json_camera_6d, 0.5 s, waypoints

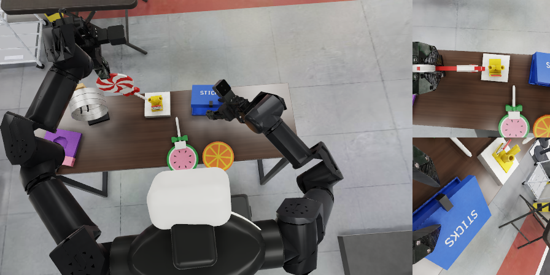R 29 -132 1271, -45 -17 88, 68 -70 21, 64. L -341 -215 1063, 9 29 95, 14 94 -30, 7. Camera 1269, -1 -30 -95
{"right": {"position": [0.029, -0.132, 1.271], "rotation": [-0.582, -0.692, -0.427, 0.679, -0.703, 0.212], "gripper": 0.064}, "left": {"position": [-0.341, -0.215, 1.063], "rotation": [0.987, -0.157, -0.042, 0.137, 0.943, -0.302], "gripper": 0.007}}

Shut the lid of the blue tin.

{"right": {"position": [0.036, -0.110, 1.291], "rotation": [-0.588, -0.690, -0.422, 0.674, -0.706, 0.217], "gripper": 0.050}, "left": {"position": [-0.341, -0.215, 1.063], "rotation": [0.987, -0.157, -0.041, 0.138, 0.943, -0.302], "gripper": 0.000}}
